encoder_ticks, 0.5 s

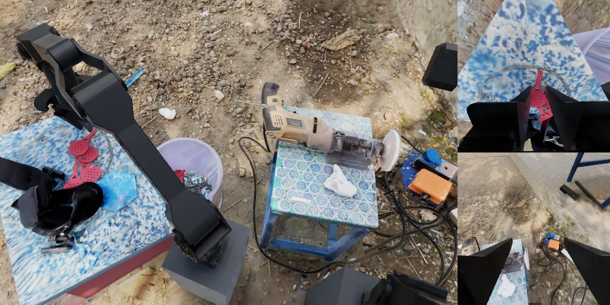R joints 1 70 73 -44 1 -1, 352 -168 278, 76 0 -65, 1 -100 2, 86. L joints 66 142 118 -72 -8 58, 162 593 -8, -16 -4 -99, 13 -99 2, 24. Camera -131 70 639, 48 19 -86, 38 -93 0
2062,2839,2878,1548,2060,2037,86,2802,3669,3392,1233,1962,2713,24

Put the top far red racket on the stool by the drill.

2062,2839,2878,1548,2060,2037,86,2793,3663,3379,1246,1952,2787,24
